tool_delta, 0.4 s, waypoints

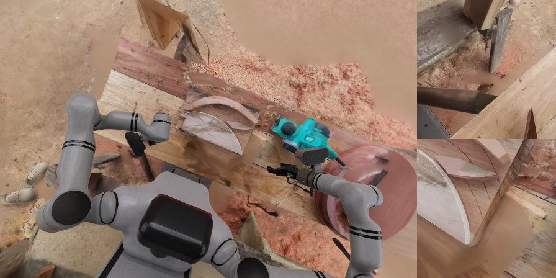R 281 744 -194, -30 95 -3, 95 30 11, 62. L -295 879 -88, -45 87 -21, -44 -1 90, 18. Camera 908, 0 99 -10, 100 0 0

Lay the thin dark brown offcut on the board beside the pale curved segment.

R500500500500500500501 L505502490500500500482
